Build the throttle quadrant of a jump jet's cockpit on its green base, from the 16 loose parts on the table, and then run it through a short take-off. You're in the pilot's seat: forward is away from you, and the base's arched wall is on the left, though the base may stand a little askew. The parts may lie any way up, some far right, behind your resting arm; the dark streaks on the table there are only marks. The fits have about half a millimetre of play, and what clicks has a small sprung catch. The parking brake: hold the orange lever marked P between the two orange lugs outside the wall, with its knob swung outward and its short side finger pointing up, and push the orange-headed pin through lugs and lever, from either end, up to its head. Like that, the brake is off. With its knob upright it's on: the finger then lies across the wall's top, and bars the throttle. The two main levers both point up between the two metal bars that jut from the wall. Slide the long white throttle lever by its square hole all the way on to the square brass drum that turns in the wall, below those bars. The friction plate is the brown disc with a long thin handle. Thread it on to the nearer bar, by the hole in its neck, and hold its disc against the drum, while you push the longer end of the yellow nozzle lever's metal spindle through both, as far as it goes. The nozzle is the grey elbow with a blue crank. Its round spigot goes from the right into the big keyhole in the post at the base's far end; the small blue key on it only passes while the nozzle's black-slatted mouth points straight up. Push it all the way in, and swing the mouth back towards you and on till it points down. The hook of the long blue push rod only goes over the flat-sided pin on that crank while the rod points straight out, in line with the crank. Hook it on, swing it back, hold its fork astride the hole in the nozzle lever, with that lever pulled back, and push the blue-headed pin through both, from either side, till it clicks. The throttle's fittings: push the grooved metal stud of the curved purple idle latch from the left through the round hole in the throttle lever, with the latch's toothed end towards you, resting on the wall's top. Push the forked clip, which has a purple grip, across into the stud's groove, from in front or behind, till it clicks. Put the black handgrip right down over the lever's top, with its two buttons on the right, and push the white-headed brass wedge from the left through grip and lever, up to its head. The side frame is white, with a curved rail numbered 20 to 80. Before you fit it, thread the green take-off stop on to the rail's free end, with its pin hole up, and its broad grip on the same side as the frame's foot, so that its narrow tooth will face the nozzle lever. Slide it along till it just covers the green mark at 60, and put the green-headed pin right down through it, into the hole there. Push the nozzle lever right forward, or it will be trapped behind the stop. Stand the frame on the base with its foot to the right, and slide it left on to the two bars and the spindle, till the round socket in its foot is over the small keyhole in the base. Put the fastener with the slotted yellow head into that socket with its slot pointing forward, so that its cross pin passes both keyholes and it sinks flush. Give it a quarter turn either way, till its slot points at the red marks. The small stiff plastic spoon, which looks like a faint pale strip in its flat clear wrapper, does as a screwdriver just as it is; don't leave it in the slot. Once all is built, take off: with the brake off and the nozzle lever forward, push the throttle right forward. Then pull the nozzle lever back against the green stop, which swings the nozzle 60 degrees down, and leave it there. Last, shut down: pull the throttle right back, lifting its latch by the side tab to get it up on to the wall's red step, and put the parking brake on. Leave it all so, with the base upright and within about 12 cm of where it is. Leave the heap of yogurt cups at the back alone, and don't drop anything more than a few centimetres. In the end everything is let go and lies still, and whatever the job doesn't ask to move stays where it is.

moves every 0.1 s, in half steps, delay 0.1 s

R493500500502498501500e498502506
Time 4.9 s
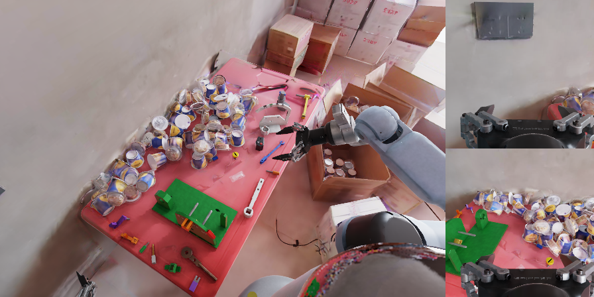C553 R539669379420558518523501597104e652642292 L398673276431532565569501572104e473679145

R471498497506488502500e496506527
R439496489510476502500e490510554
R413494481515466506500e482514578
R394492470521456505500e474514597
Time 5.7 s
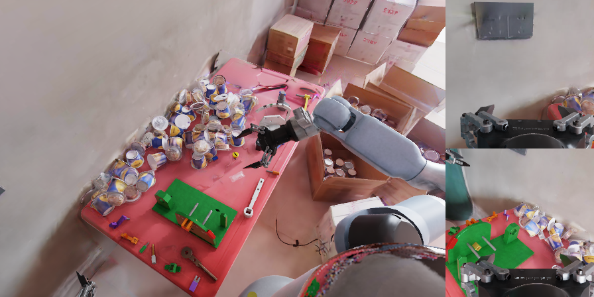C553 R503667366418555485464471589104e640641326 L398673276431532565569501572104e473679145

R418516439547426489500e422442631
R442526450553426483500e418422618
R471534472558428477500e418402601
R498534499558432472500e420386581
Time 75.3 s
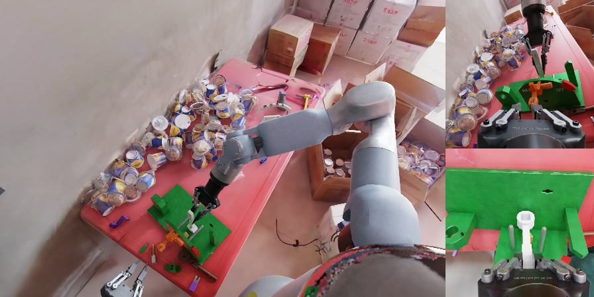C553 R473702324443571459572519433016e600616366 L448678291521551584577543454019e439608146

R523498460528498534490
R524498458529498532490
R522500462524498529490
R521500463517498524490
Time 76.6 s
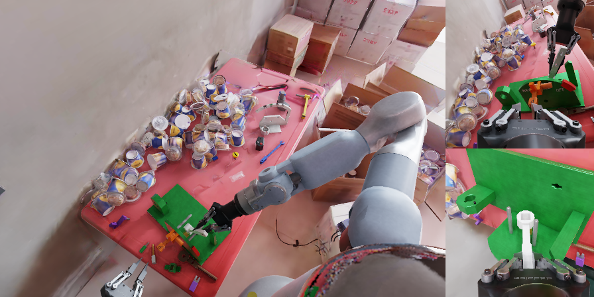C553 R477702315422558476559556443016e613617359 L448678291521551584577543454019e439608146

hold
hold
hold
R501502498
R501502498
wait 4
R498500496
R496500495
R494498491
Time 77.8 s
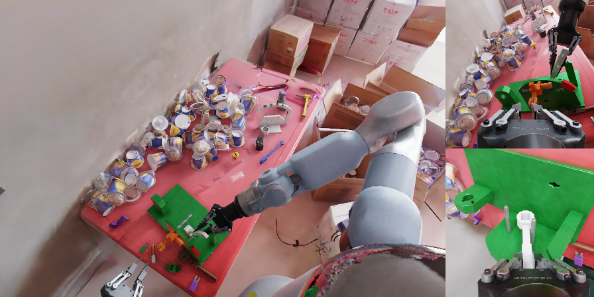C553 R477702315422558477559557443016e613617360 L448678291521551584577543454019e439608146

R496498492
R494498491
R492498490
R492498490
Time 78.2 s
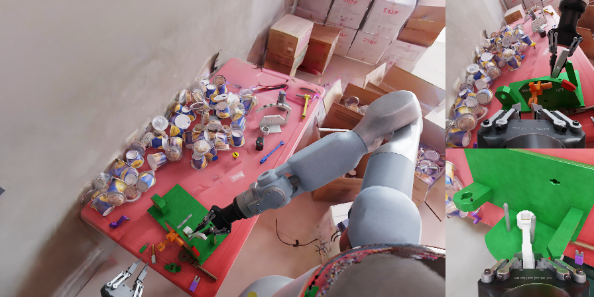C553 R476702313422558477559557443016e611618361 L448678291521551584577543454019e439608146

R494498491
R494498491
R492498490
R492498490
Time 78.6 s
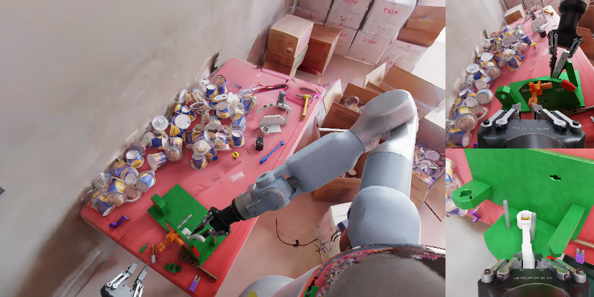C553 R474702312422558477559557443016e609618362 L448678291521551584577543454019e439608146

R494498491
R494498491
R492498490
R492498490
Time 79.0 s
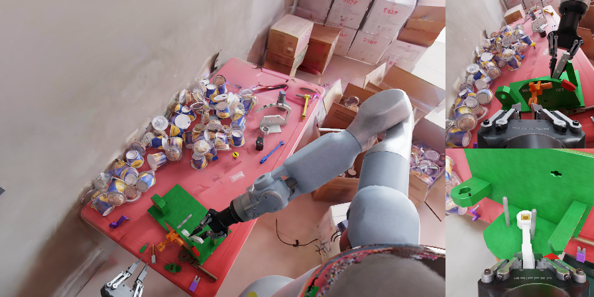C553 R473702311422558477559557443016e607618363 L448678291521551584577543454019e439608146

R494498491
R497498493
R500500500
hold
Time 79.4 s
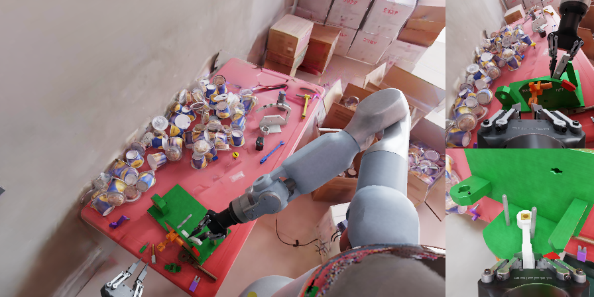C553 R473702310422558477559557443016e606618363 L448678291521551584577543454019e439608146

hold
hold
hold
R495496504492500490490
R490492508485500483490
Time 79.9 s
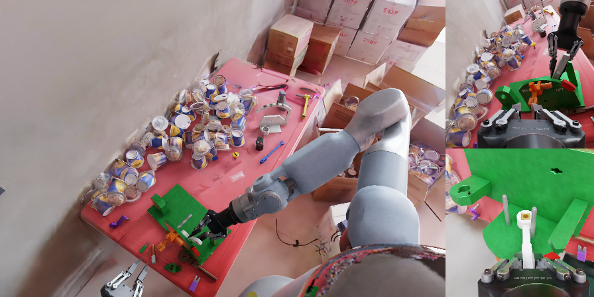C553 R473702311424560475561553441016e605618364 L448678291521551584577543454019e439608146

R485488511480500476490
R483488515475500473490
R484490513482500477490
R486494510487500484490
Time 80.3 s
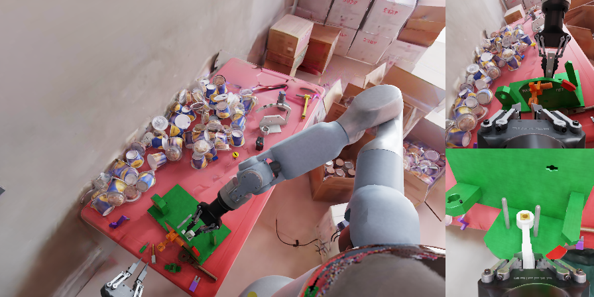C553 R470700313435568466568532434016e600617366 L448678291521551584577543454019e439608146

R492496504493500493490
R496498502
hold
hold
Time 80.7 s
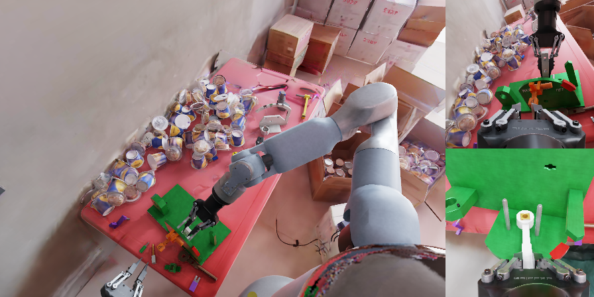C553 R469700313437569464569528433016e598616367 L448678291521551584577543454019e439608146

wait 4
R497498501500500500514
R497498501500500500507
R497498501500500500505
hold
hold
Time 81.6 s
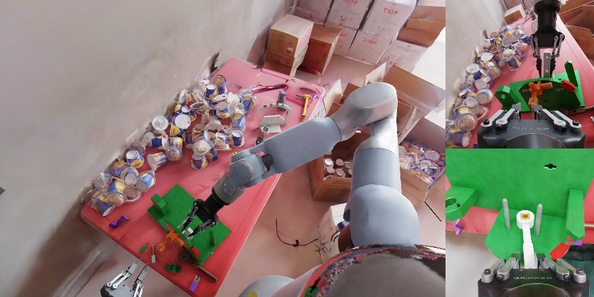C553 R469699313437569464569528434023e599616366 L448678291521551584577543454019e439608146

hold
R513486506
R525474513
R527468517
R524470514
R512482508
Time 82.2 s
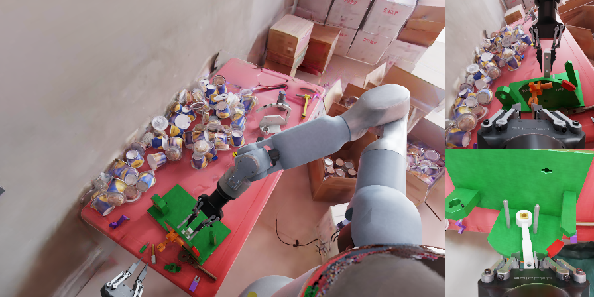C553 R474694316438569463569527433023e604616364 L448678291521551584577543454019e439608146

R502494504
hold
hold
R493510493503498502500
R486518485505496503500
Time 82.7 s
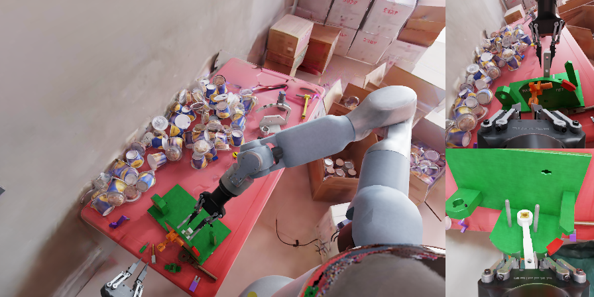C553 R474694317437569465569529434023e605616364 L448678291521551584577543454019e439608146

R484522481
R482522487498498496500
R487510501491500492500
R495500511491500489500
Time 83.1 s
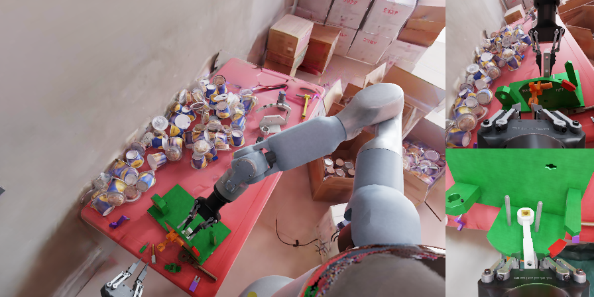C553 R471697313439569461571526435023e600616366 L448678291521551584577543454019e439608146

R504486519495500494500
R512476518
R516476519
R515478513
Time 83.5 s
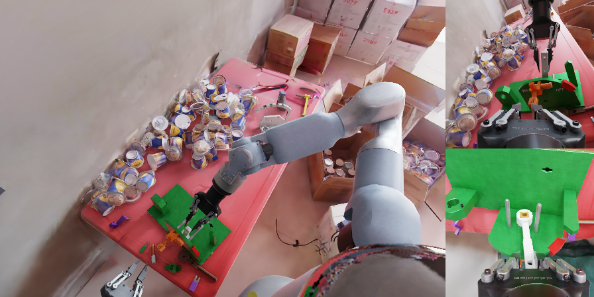C553 R473693317441570460572522434023e601615365 L448678291521551584577543454019e439608146

R508486506
R503494502
R502500501
hold
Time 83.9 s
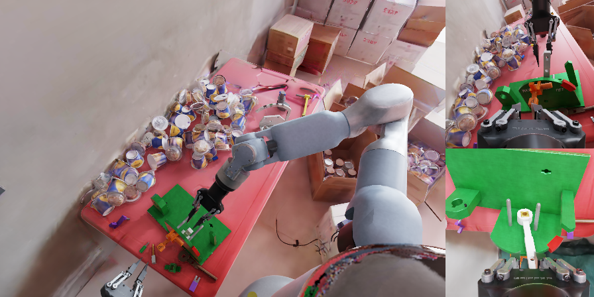C553 R474692318441570460572523434023e605615364 L448678291521551584577543454019e439608146

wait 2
R507478505
R513458509
R513434506499510497506
R513422499499518494506
R510420485497524493505
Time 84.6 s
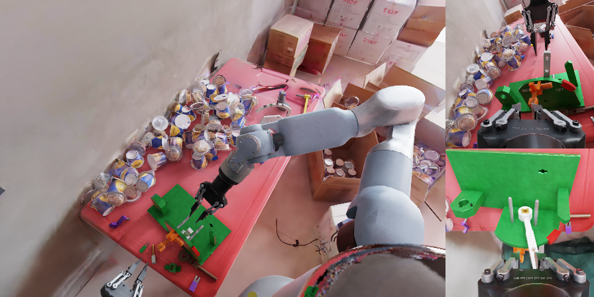C553 R477681319441572463568520429027e609615362 L448678291521551584577543454019e439608146

R511430481497530491500
R508452481500524493500
R504470483501516496500
R502482487498512496500
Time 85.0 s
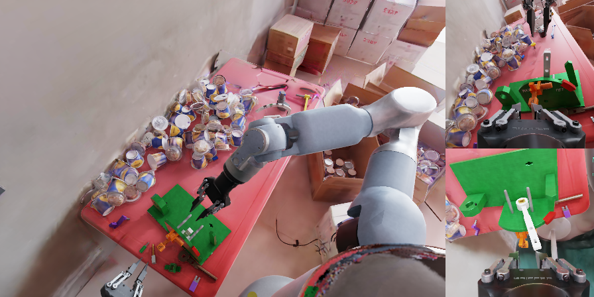C553 R479670316439575473554514417029e611613361 L448678291521551584577543454019e439608146

R501486488499510497500
R503488492501512496500
R506488492502512494500
R505488489500518493500
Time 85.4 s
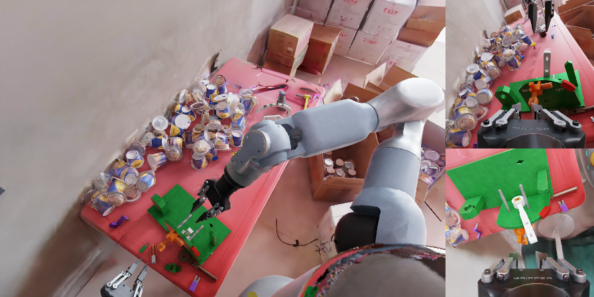C553 R479668314440577477547511412029e609604360 L448678291521551584577543454019e439608146

R505488486498524492500
R507494483500526490500
R509498480499526487500e463408484
R507504476499528487500e451388476
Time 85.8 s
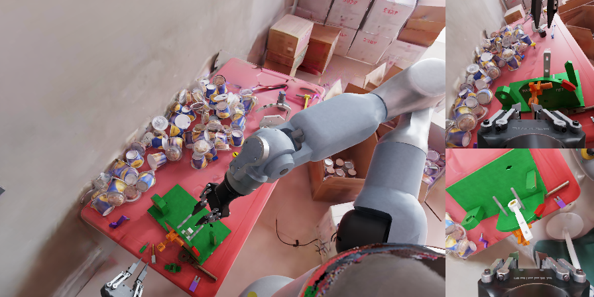C553 R480666310442580486529505405029e603588358 L448678291521551584577543454019e439608146

R506508480499530487500
R510520475497534486500
R507526473497536486500e409390456
R511550466498542482500e371396454
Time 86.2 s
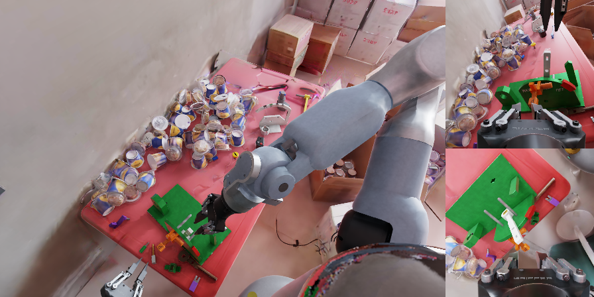C553 R480669305448585498504500400029e587567352 L448678291521551584577543454019e439608146

R511568466498548479500
R513594460496544478500
R509608462496542481500
R510616468495536482500e317554504
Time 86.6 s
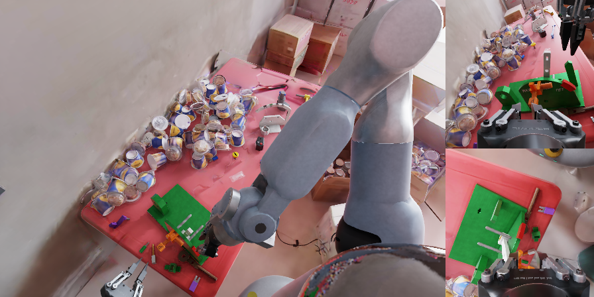C553 R481686299462592512468499405029e555557345 L448678291521551584577543454019e439608146

R508618474496530485500e341588519
R509610477495524489500
R510598482497518491500
R508586488498514492500e427588515
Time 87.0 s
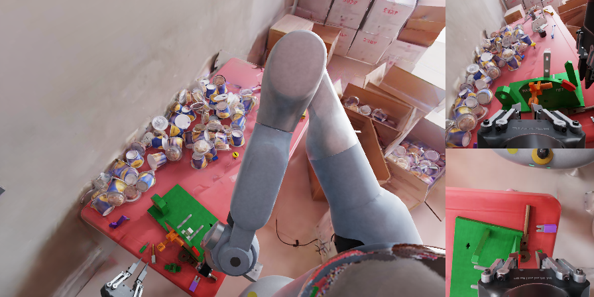C553 R482708295471594516452500412029e527570345 L448678291521551584577543454019e439608146

R505582493497512493500e444596522
R506568492496508495500
R505554496499506497500
R502530497e486540510
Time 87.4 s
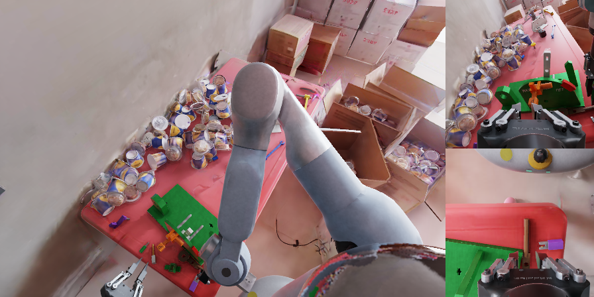C553 R483721294475595517446500416029e517584347 L448678291521551584577543454019e439608146

R501512498e501526513
R501502498
hold
hold
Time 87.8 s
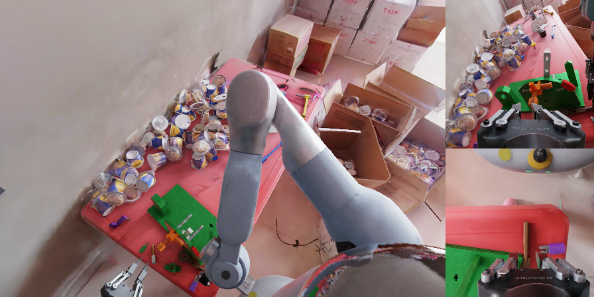C553 R483723294475595517446501416029e516588348 L448678291521551584577543454019e439608146

hold
R500504500
R499508502
R499510502
R499510502501498498500e503530514
R497508501e505532518
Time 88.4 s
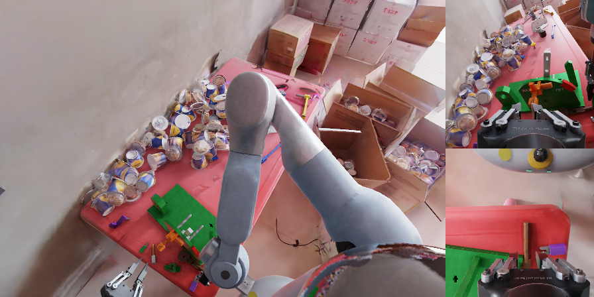C553 R482724294475595517447502415029e516589349 L448678291521551584577543454019e439608146

R498508499
R498508499
R499510502
R499510502501500498500e500528510
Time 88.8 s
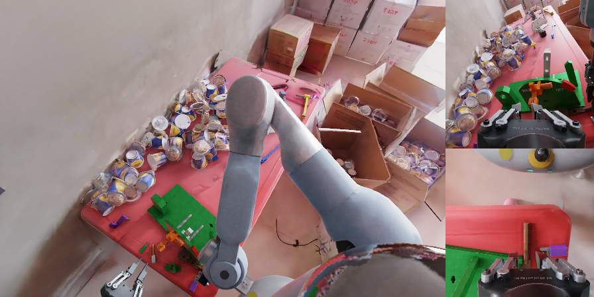C553 R482726294475595517446501416029e516594351 L448678291521551584577543454019e439608146

R499508502e504530512
R498508499
R497508501
R497510501501500498500
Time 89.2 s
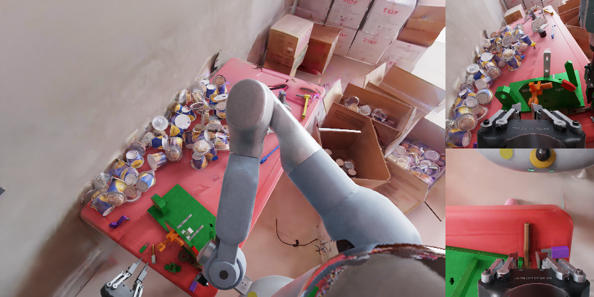C553 R482727295476595518446502416029e516597353 L448678291521551584577543454019e439608146

R500510500e500526507
R502506501501498498471e502522508
R501504498500500500471
R500502500501500498481
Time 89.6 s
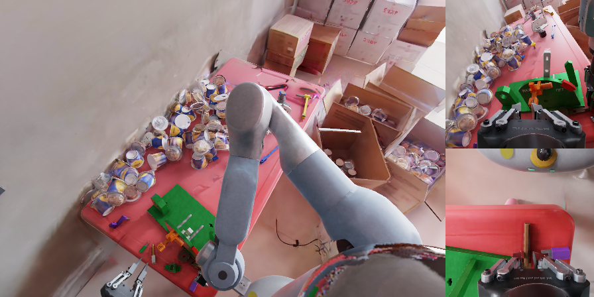C553 R481728295476595518447503415008e516600353 L448678291521551584577543454019e439608146

R502502501501500498493
R502500501500500500493
R503500499500500500493
R503498499
R500494500
R500490500
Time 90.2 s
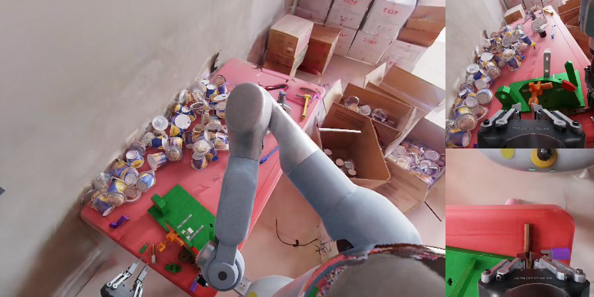C553 R481728295476595518447503415008e517600354 L448678291521551584577543454019e439608146

R500488500e512508511
R502492501e513514514
R504496498
R504494498
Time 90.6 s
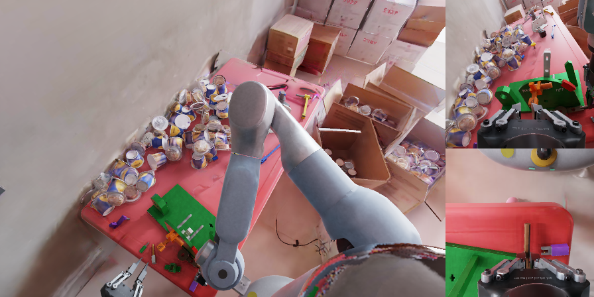C553 R481726295476595518447503415008e518600355 L448678291521551584577543454019e439608146

R501492498
R500490500
R500494500
Re505506506
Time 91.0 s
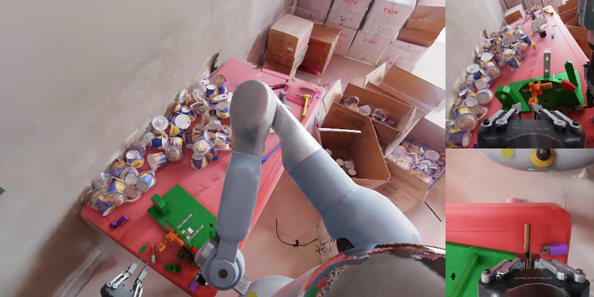C553 R481725295476595518447503415008e519600355 L448678291521551584577543454019e439608146

Re504508505
hold
hold
hold
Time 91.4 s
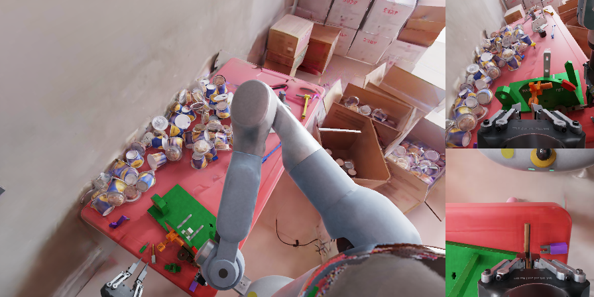C553 R481725295477595518447503415008e519600355 L448678291521551584577543454019e438608147

R491484489 L504480515503498499500
R480468476 L508462530506496499500
R470450469 L514440546510496500500
R472442471 L517430553513494499500
R488426479e512476501 L516440543510496500500
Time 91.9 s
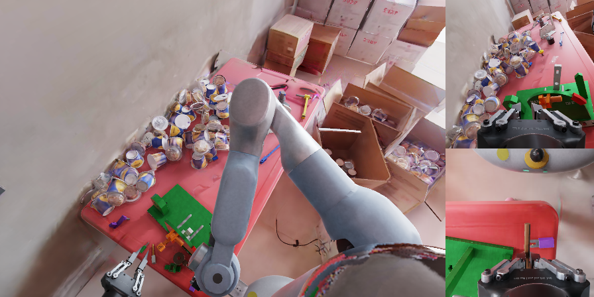C553 R478716290477596518447504415008e519597354 L450668299518545588580545461019e437606149

R504416488e528468509 L516458530504498501500
R513416492 L506478516
R511418495 L504492505e498508499
R509412497 Le501510496
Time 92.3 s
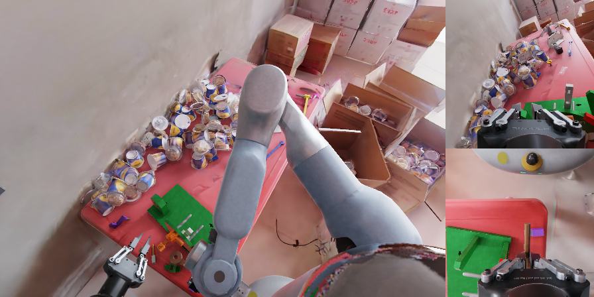C553 R480700288477596518447504415008e524589355 L451662303517543589580546462019e436605151

R508402498e548428497
R506388502e564420496
R502376508
R494378515483512503493
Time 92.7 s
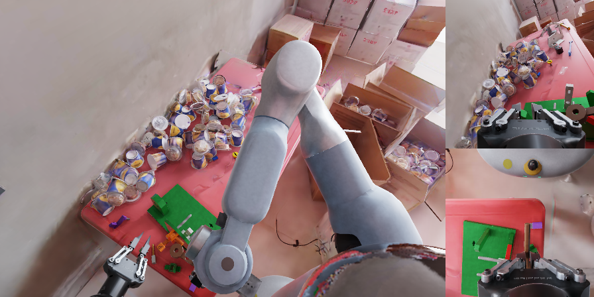C553 R483678288478596518447504415008e538580357 L451662303517543589580546462019e436606151

R487384518465524505493
R476404527452534506493e643524546
R471424531443538505493e635538537
R464448538441544505493
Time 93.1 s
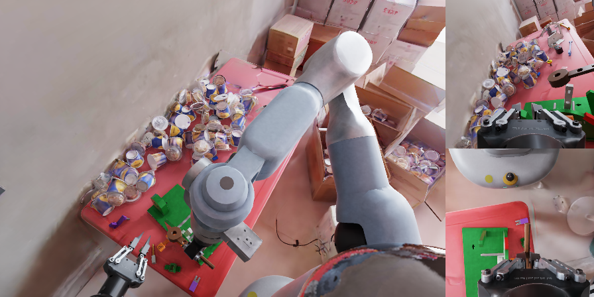C553 R481658292478597491431478431008e561583364 L451662303517543589580546462019e436606151

R461466536439544504493
R460490533438542501493
R453500536438542501493
R448516537437540500493
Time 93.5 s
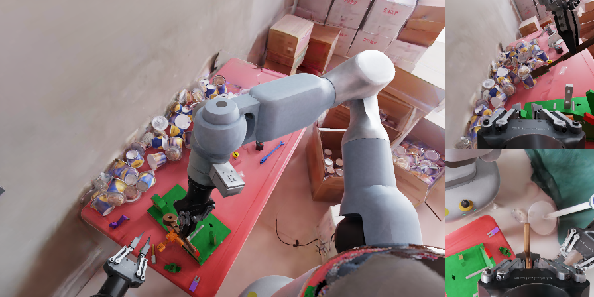C553 R472654299467584458417453471008e580597369 L451662303517543589580546462019e436606151

R444526539438540501493
R437546539441542498493
R429558539442540499493
R433566534452532499493e488554506
